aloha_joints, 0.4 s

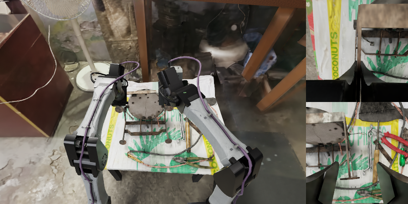R joints 28 100 106 -53 25 20, 414 -78 284, 75 -9 -66, -7 -100 6, 67. L joints -9 115 117 -66 -5 -8, 445 167 207, 45 1 -89, 1 -100 -1, 4. Camera -50 15 854, 62 -1 -78, -3 -100 -2
[-0.161, 2.003, 2.045, -1.152, -0.088, -0.144, 0.04, 0.484, 1.743, 1.855, -0.930, 0.438, 0.353, 0.78]

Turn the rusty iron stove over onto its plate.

[-0.161, 2.003, 2.045, -1.152, -0.088, -0.144, 0.00, 0.513, 1.629, 1.558, -0.709, 0.366, 0.323, 0.78]
